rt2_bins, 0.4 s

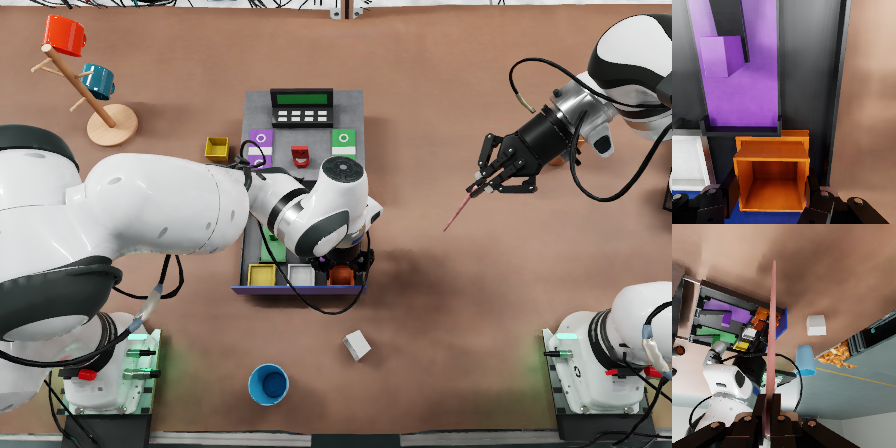R 237 -220 319, -38 68 -63, -87 -50 -1, 7. L 148 18 57, -25 0 -97, -1 -100 0, 56. Camera -99 22 1033, 36 1 -93, 0 -100 -1

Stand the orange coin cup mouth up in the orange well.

0 128 128 128 128 128 128 255 128 129 128 129 129 128 196
